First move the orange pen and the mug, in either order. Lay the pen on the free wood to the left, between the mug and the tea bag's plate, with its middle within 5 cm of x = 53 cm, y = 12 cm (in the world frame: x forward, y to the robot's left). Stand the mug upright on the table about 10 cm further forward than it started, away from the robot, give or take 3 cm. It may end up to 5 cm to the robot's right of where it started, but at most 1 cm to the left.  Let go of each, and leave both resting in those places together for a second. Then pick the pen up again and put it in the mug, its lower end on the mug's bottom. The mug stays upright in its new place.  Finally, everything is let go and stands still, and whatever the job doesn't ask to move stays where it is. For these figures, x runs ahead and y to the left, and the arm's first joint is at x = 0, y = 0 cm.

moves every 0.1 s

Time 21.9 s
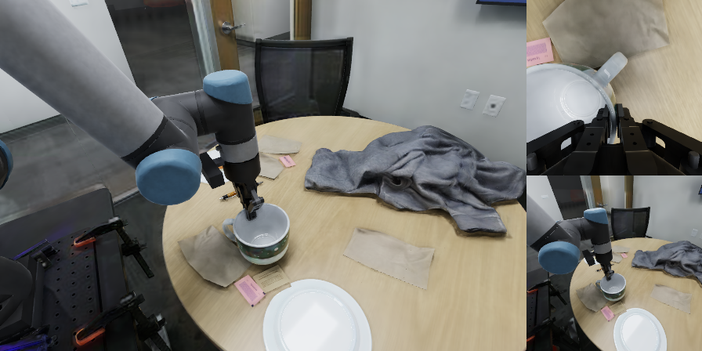C539 R484615355503600494453506588007

R504488501
R516486505
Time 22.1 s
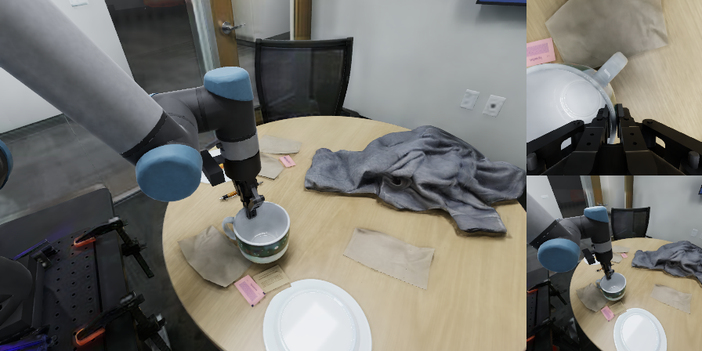C539 R485614355502600494453506588007

R527487509
R539492513
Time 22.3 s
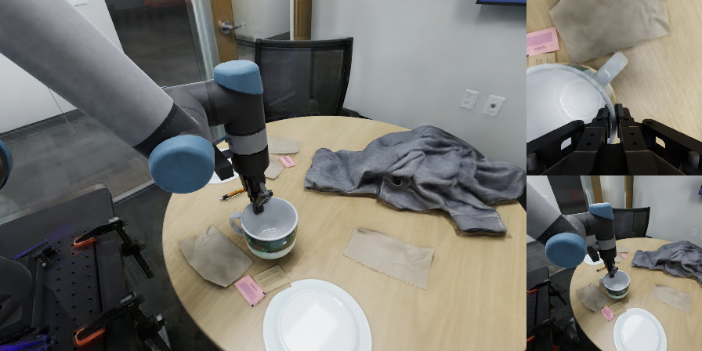C539 R490612357502600494453506588007

R542495515
R542499515
